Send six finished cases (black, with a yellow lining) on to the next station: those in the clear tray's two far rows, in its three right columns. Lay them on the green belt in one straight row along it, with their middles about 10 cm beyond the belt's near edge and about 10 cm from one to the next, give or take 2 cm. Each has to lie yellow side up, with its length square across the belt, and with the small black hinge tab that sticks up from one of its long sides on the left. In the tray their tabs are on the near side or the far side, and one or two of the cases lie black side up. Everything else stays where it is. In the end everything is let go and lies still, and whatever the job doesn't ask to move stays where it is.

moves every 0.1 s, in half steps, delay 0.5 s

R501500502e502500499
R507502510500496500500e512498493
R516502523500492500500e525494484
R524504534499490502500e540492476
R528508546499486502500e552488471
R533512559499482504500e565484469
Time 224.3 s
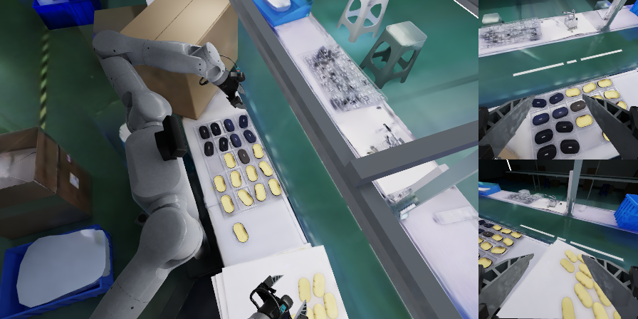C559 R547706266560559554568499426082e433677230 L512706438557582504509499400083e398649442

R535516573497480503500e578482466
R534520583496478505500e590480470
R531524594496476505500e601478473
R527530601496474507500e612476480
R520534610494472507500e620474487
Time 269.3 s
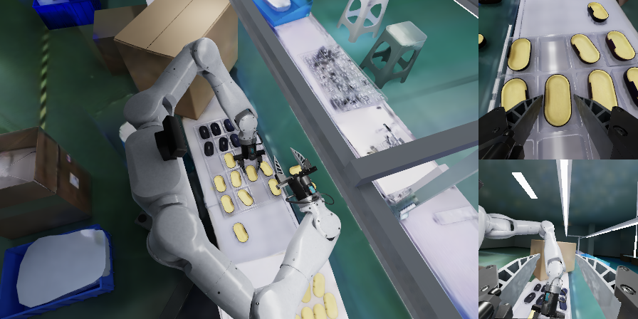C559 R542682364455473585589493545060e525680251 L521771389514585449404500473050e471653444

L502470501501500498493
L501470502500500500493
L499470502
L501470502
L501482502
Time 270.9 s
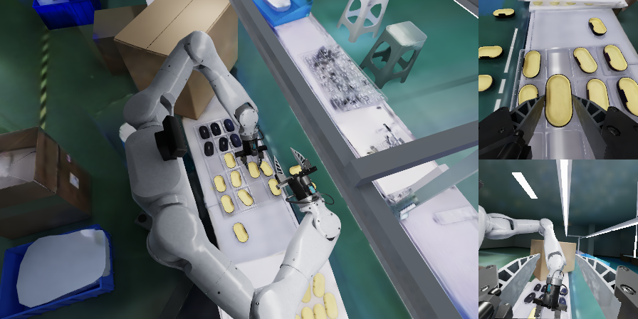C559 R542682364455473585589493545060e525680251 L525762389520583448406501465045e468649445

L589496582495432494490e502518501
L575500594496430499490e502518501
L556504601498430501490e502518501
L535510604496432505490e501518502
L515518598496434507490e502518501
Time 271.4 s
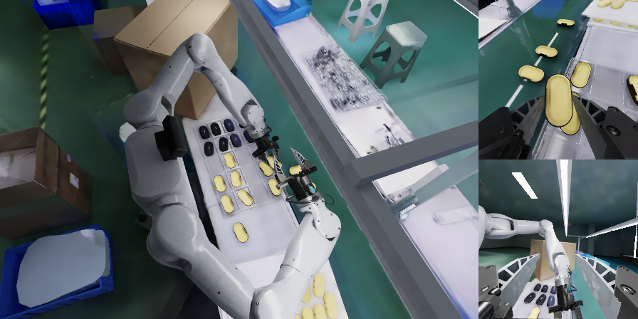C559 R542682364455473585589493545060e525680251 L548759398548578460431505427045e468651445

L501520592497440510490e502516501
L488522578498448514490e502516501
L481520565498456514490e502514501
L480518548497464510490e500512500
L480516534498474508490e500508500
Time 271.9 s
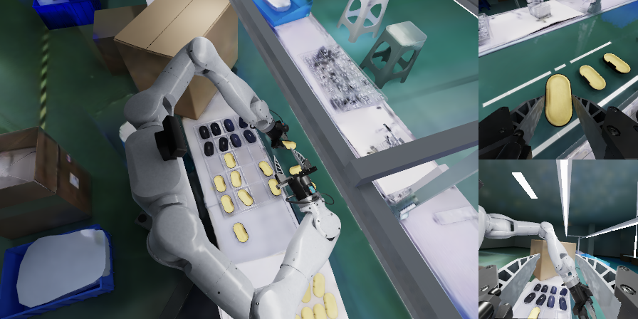C559 R542682364455473585589493545060e525680251 L563760426562578498495502400045e469655445

L488510519498486506490e500506500
L498504508499494502490e500504500
hold
hold
hold
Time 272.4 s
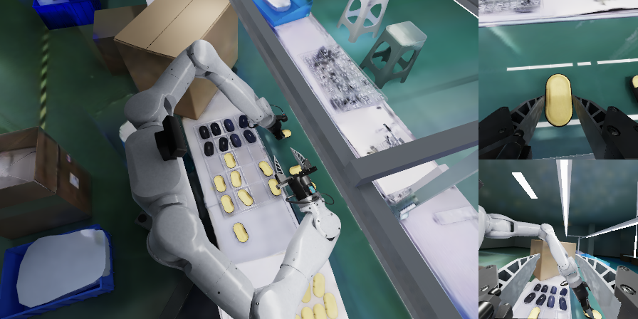C559 R542682364455473585589493545060e525680251 L559765440551584517530501405045e469658446

hold
L499508502
L499516502
L498522499
L499522496499502502490
L499522498
L501520498
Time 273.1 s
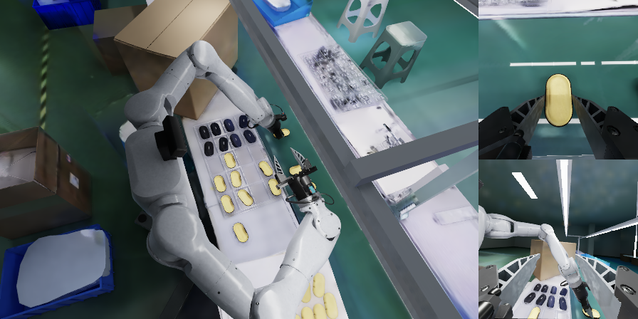C559 R542682364455473585589493545060e525680251 L558766442549585519534501406045e469659446

L501518498
L501514498
L501508498501500502514
L501502498501500502508
L499496498
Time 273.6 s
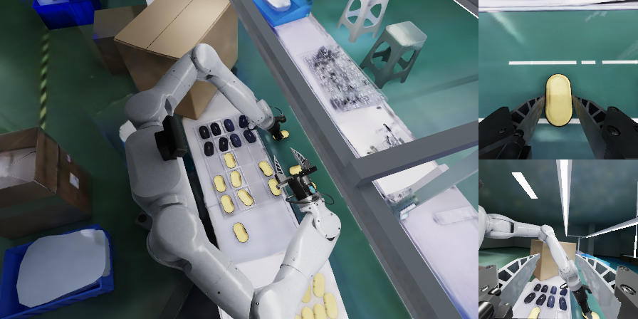C559 R542682364455473585589493545060e525680251 L558770442549585518535500406045e470661445

L501488498
L501478498
L501470498
L501468498
L502468499
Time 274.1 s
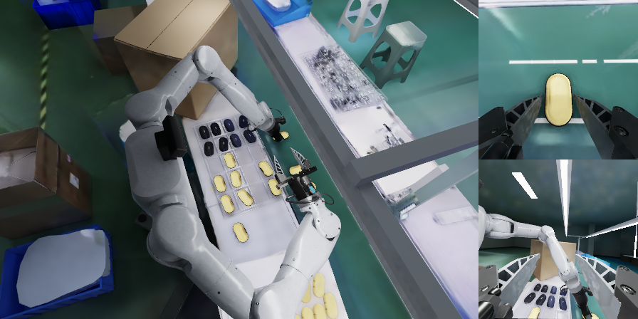C559 R542682364455473585589493545060e525680251 L558772442548586519535501406054e471662444

L502468499
L502466499
L501478498
L501490498
hold
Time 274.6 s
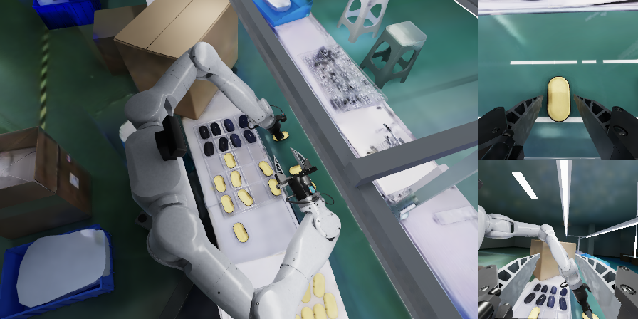C559 R542682364455473585589493545060e525680251 L557766442548586519535502406053e470659445

hold
hold
R497506510498498501500e504502507
R489524537490496505500e516502523
R477550574478490510500e530500548
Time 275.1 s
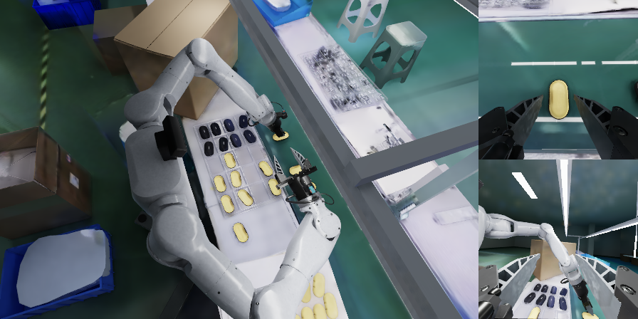C559 R542682364455473585589493545060e525680251 L558762442548586519535501406053e468657446

R457576606466484511500e544496573
R439600626455482506500e550486595
R422626627444480499500e549476612
R415652615435478488500e545464625
R422672592429480473500e537450633
R445682561427482458500e523440636
R480676526430484447500e508434631
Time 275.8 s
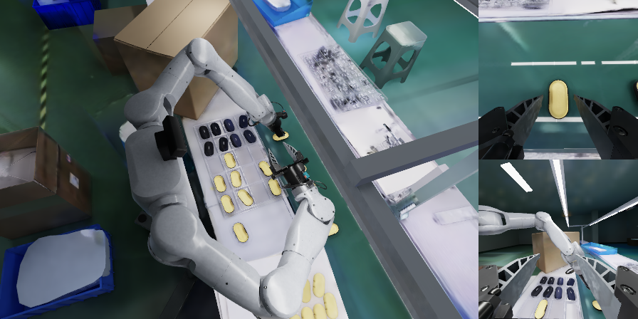C559 R536698383451490586586512550060e531678264 L558762442548586519534501406053e468657446

R520656497436486440500e494434621
R552626478444488436500e486436606
R570588472455492439500e481444586
R569552476468492451500e481458565
R546526486482494470500e486474540
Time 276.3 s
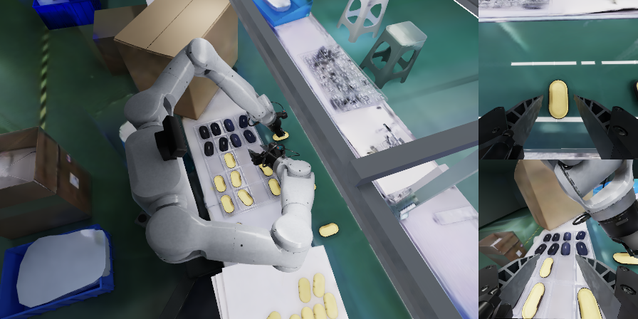C559 R523738401446548570584523549060e539669290 L558762442548586519534501406053e468657446

R520508497493498488500e493490519
R504502499
hold
hold
hold
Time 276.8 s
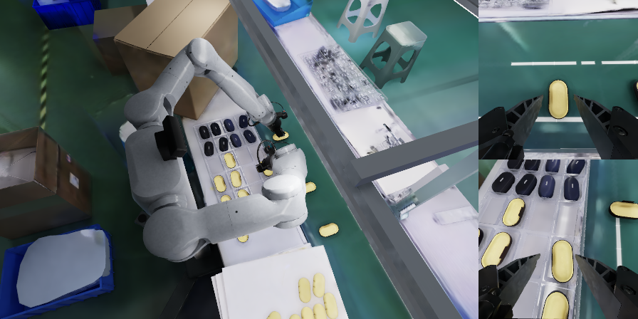C559 R536763396476589539587502549060e536657312 L558762442548586519534501406053e468657446

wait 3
R499508502500498500493
R499516502500496500493
R498526499500496500494
R498530499
R496522499
R496520499
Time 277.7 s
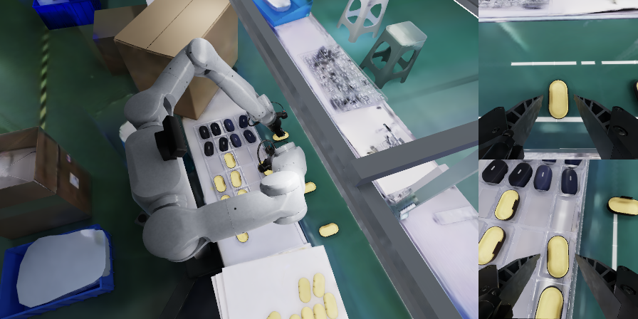C559 R538763396479591537587500550058e535656314 L558762442548586519534501406053e468657446

R498522499
R498518499
R496510499499500502493
R498504499500500500493
R498504499500500500486
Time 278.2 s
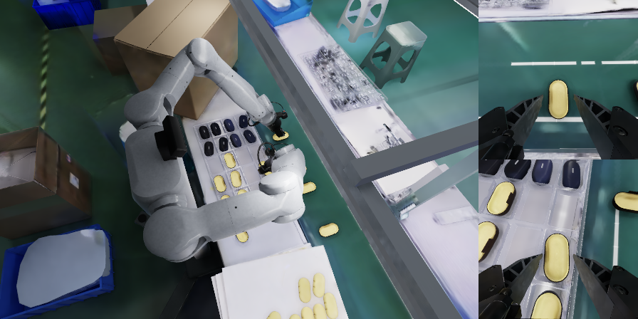C559 R538768396479591537586500551052e535659315 L558762442548586519534501406053e468657446

R496502499500500500486
R496490499499500502486
R496478499499500502493
R502470501500500500493
R504466501501500498493
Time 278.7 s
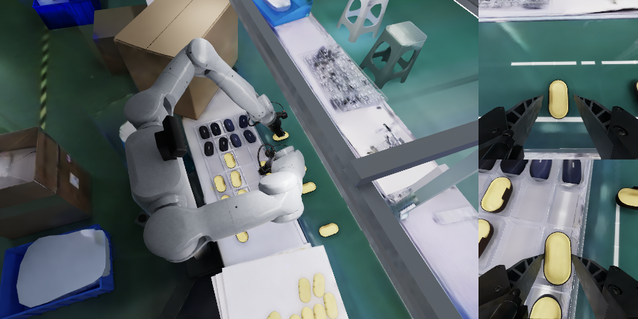C559 R539770396479591537586500551046e535661316 L558762442548586519534501406053e468657446

R504464501
R503464503
R503476503
R501490502
hold
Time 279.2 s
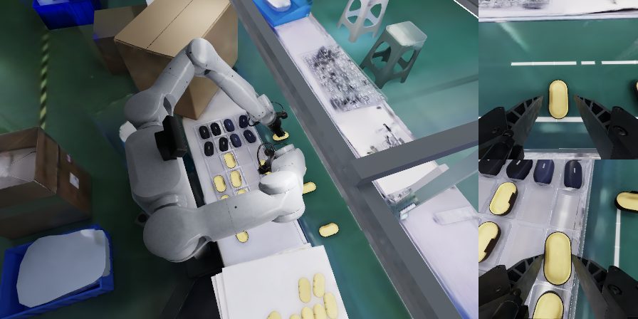C559 R538767395478591536586501552045e535659315 L558762442548586519534501406053e468657446

hold
hold
hold
hold
hold
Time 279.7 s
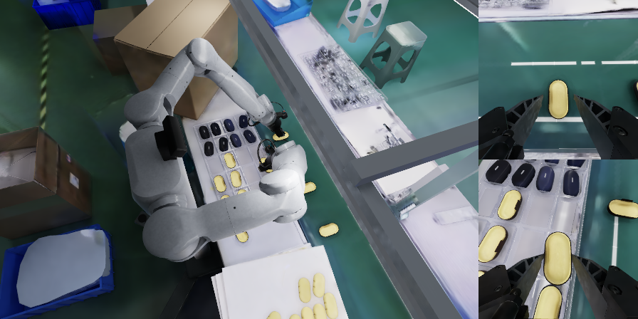C559 R538762395478591536586500551045e535655314 L558762442548586519534501406053e468657446

hold
R505498504502504501490e501500496
R514494510506512502490e502500492
R528490518512524501490e504502485
R546486522516536502490e507502477
R563482518518546503490e509504469
R580482511518556503490e511506463
R595484496518564503490e510506459
R609488477513570504490e511506455
R615494454511574505490e509508453
R614502429507576506490e508508450
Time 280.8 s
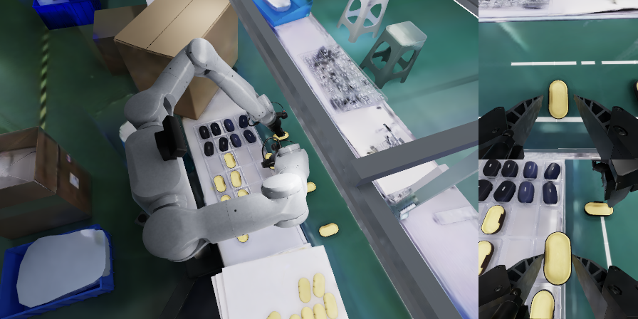C559 R548758401489585551596497527045e537655309 L558762442548586519534501406053e468657446

R605512403500576508490e506506450
R590518389495574511490e504506451
R571524377490570512490e503506453
R549528373488566513490e501508454
R527530377487558515490e500506458
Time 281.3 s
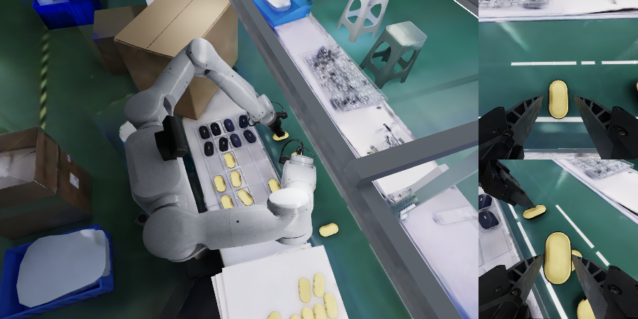C559 R576755393523579557593500463045e539656299 L558762442548586519534501406053e468657446

R511528391487548515490e500506465
R501524409488538513490e498506472
R494518434490528512490e498504479
R495512461496516507490e499504487
R496506484499506502490e500502494
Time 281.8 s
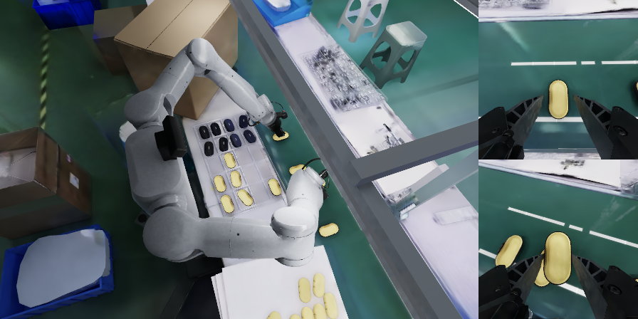C559 R592761363541587528553502415045e539657289 L558762442548586519534501406053e468657446

R497504495
R499504498
R501504498
R501504498
R501504498
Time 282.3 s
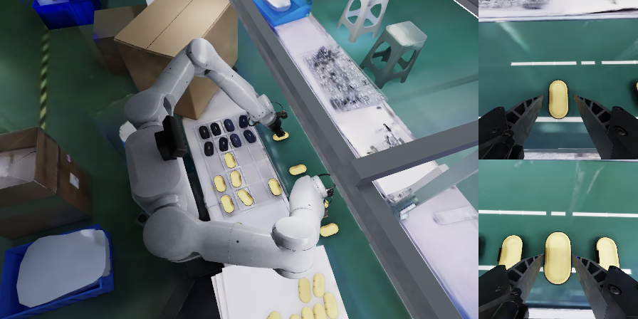C559 R592764348539591514534500406045e539658283 L558762442548586519534501406053e468657446

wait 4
R500508500
R500516500499500502490
R498520499
R498520499499498504490
R498522499
R501522498
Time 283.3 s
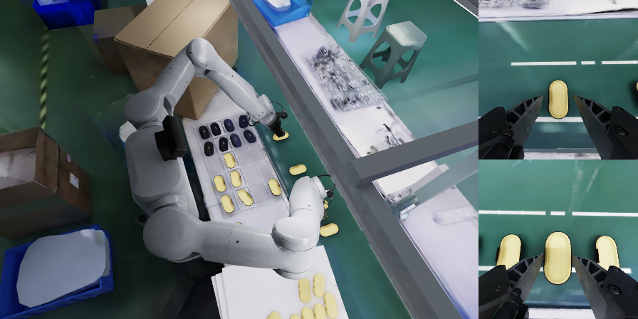C559 R592765348539591513533500406045e539659284 L558762442548586519534501406053e468657446

R498518499
R498512499
R500506500499500502514
R498504499499500502509
R498496499500500500505
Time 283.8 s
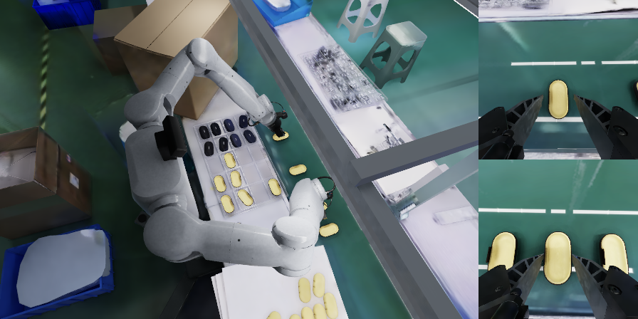C559 R592770348537592513534500406045e539661285 L558762442548586519534501406053e468657446

R499488502
R500482500
R502480499
R502482501
R502480501
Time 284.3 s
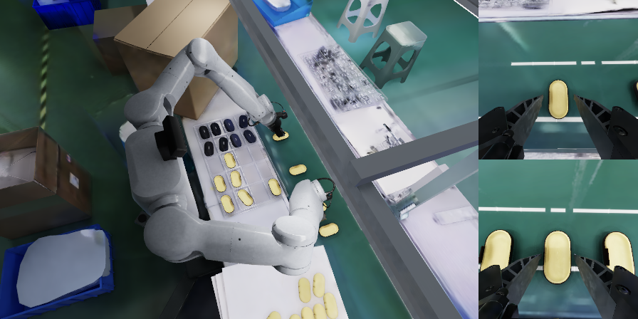C559 R592771348537592513534500406054e539662286 L558762442548586519534501406053e468657446

R499474502502500501529
R501468502502500501529
R504464501500500500518
R504464501
R501464502
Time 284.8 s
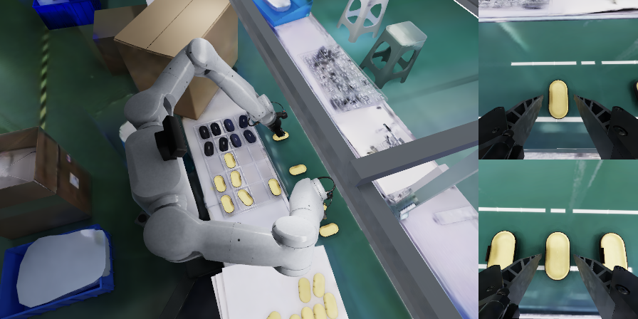C559 R592768348537592513534499406054e539660285 L558762442548586519534501406053e468657446

R501464502
R501464502
R501464502
R501464502
R502464501
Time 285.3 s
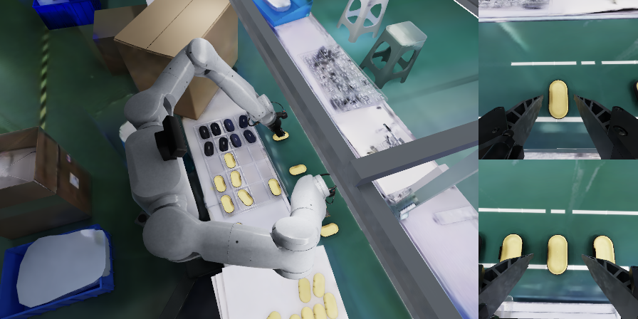C559 R592762348536592512534499406082e539656283 L558762442548586519534501406053e468657446

R502476501
R501488502
R499494502
R499496502
R499496502
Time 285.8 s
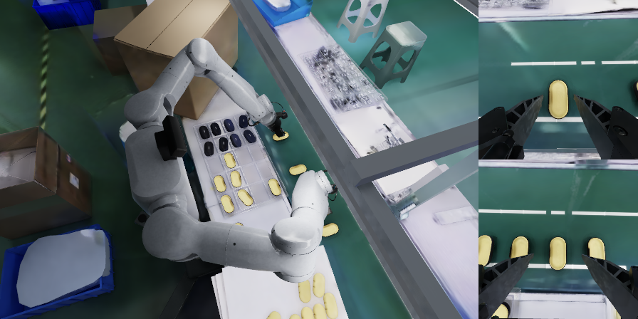C559 R592754348536592512534499406082e538652281 L558762442548586519534501406053e468657446

R499496502
hold
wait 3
L506500493501504498500e502500499
L522494473500516494500e507498496
L539488443500532492500e517496490
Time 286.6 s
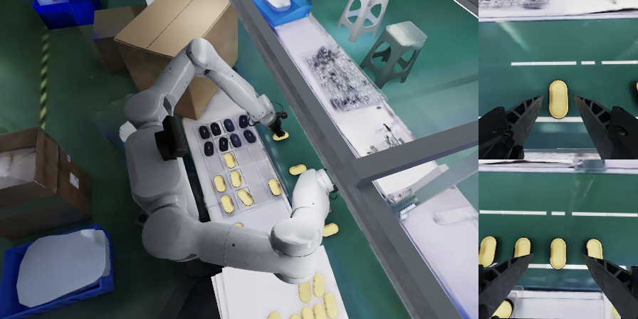C559 R592752348536592513534500406082e538651280 L558762442548586519534501406053e468657446

L552482413503548490500e527494485
L553478386503560488500e535492479
L545478365501568488500e539488474
L525486349502576492500e542488470
L501494344505582497500e543490467
L477500350508582502500e543488465
L455508368510580507500e542488462
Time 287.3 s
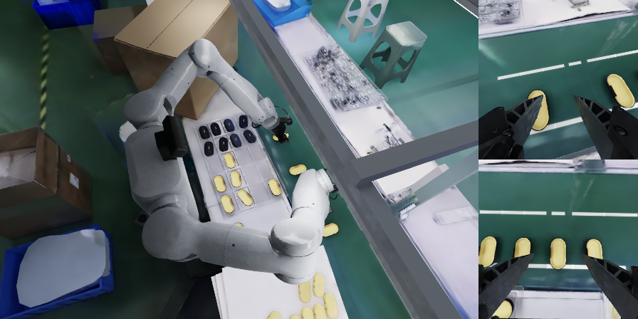C559 R592752348536592513534500406082e538651280 L565760428556582505508500400053e472656444

L436516388511578512500e538488463
L429520413515570513500e535490464
L432518441515560513500e530490467
L439516460513550512500e525492472
L454514478512538510500e519496478
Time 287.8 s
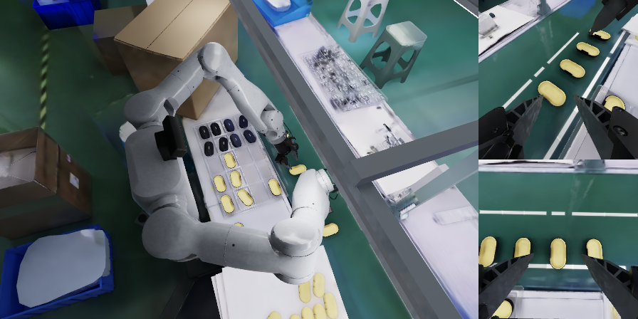C559 R592752348536592513534500406082e538651280 L564758386545582465435503424053e482653436

L474508488509522507500e512498487
L493502496504508501500e506498493
hold
hold
hold
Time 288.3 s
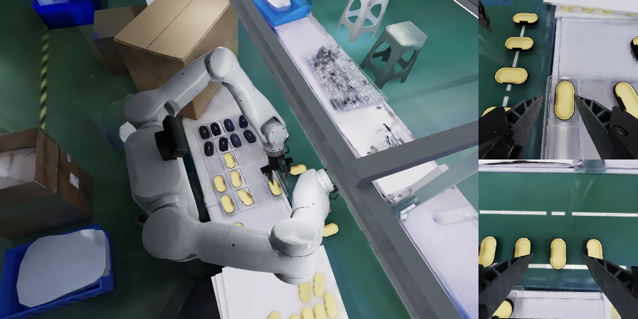C559 R592752348536592513534500406082e538651280 L548762372517589458407500463053e488651429

hold
L499508502
L499514504
L499520504
L499522504
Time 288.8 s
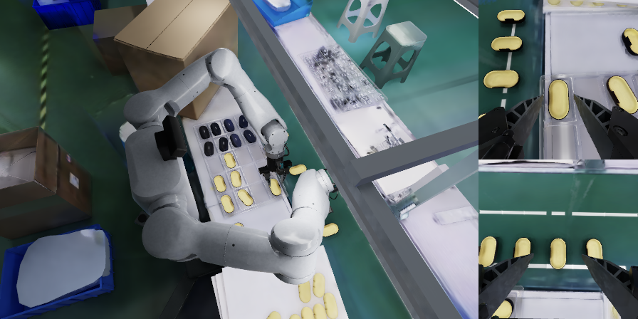C559 R592752348536592513534500406082e538651280 L547762371513591460405500469053e490651428

L498526501
L499528502
L498520501
L499520502
L500522500
L500518500
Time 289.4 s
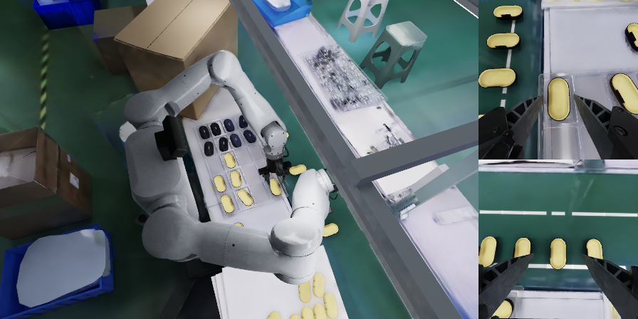C559 R592752348536592513534500406082e538651280 L546766372513590460405500469053e490653427

L499508502499500502493
L499504502500500500493
L500504500500500500486
L498504499500500500486
L498490499500500500486
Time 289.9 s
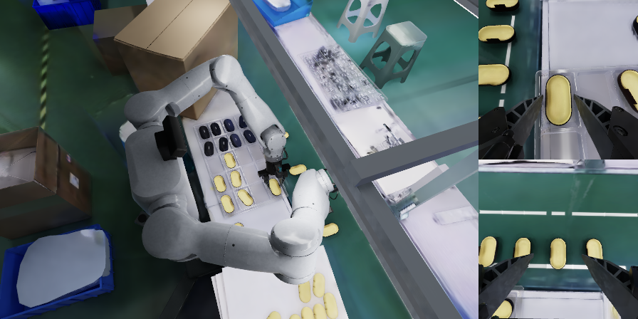C559 R592752348536592513534500406082e538651280 L546771372513590460405500469053e491656426

L498478499500500500493
L499470502500500500493
L504466501500500500493
L504466501
L504464499
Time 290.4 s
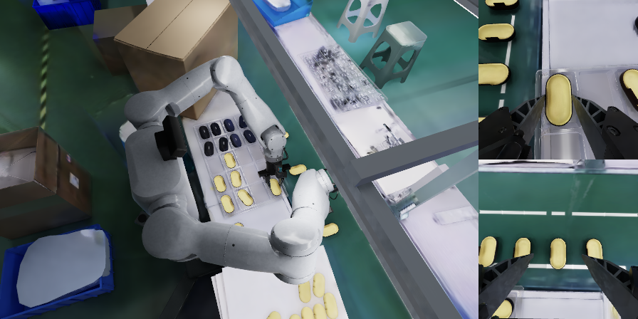C559 R592752348536592513534500406082e538651280 L546771372513591460405500469045e491656426

L504478501
L504488499
L502496501
L502496501
L502496501
